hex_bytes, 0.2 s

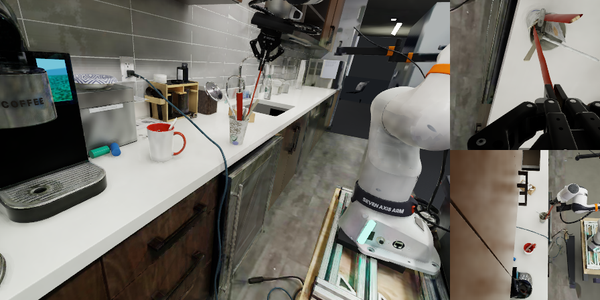R 143 29 884, -8 96 28, -95 -16 27, 6. Camera 554, 4 40 92, 100 -9 0

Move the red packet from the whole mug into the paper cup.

80F801845800800800FFE
